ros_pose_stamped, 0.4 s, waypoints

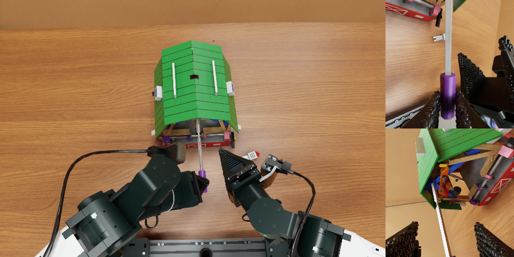R 201 -40 211, 83 46 -33, -28 -18 -94, 60. L 152 15 208, 29 -67 -68, 3 -71 71, 16. Camera 67 33 789, 35 0 -94, -2 -100 0
right_pose: {position: {x: 0.2008, y: -0.0404, z: 0.2115}, orientation: {x: -0.707, y: 0.405, z: -0.301, w: 0.496}}
right_gripper: {position: 0.0595}
left_pose: {position: {x: 0.1518, y: 0.0148, z: 0.2078}, orientation: {x: 0.915, y: 0.071, z: 0.129, w: 0.377}}
left_gripper: {position: 0.0155}

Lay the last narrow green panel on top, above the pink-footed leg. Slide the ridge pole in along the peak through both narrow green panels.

right_pose: {position: {x: 0.2009, y: -0.0405, z: 0.2116}, orientation: {x: -0.707, y: 0.406, z: -0.300, w: 0.496}}
right_gripper: {position: 0.0596}
left_pose: {position: {x: 0.1654, y: 0.0159, z: 0.2058}, orientation: {x: 0.915, y: 0.066, z: 0.127, w: 0.377}}
left_gripper: {position: 0.0000}
